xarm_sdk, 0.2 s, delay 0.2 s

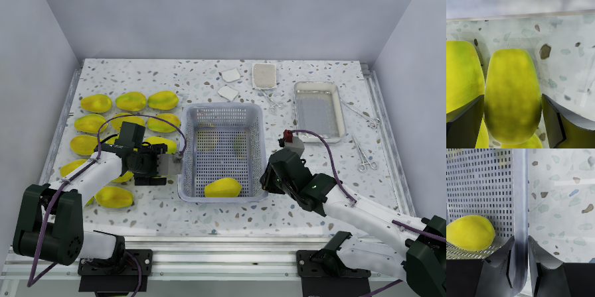R 221 -119 96, 65 26 -71, 2 -94 -33, 14. L 274 221 51, 29 -40 -87, -95 -1 -32, 66. Camera -159 7 962, 49 0 -87, 1 -100 0
right.set_servo_cartesian([221.5, -119.4, 96.2, -155.1, -38.3, -15.1])
right.set_gripper_position(142)
left.set_servo_cartesian([274.2, 221.4, 51.3, -160.0, -22.5, -97.6])
left.set_gripper_position(653)

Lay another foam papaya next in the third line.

right.set_servo_cartesian([221.5, -119.5, 96.2, -155.1, -38.4, -15.0])
right.set_gripper_position(0)
left.set_servo_cartesian([268.7, 218.7, 41.0, -160.9, -24.0, -98.2])
left.set_gripper_position(355)
